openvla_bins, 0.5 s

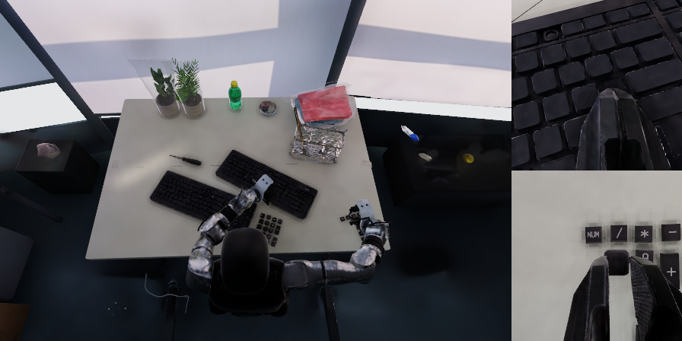R 386 192 1105, -15 -5 99, 97 -21 14, 14. L 62 72 1213, 58 -23 78, 69 66 -32, 0. Camera 1129, 1 -46 -89

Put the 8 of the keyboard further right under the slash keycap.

131 138 150 128 128 128 0 128 128 128 128 128 128 0
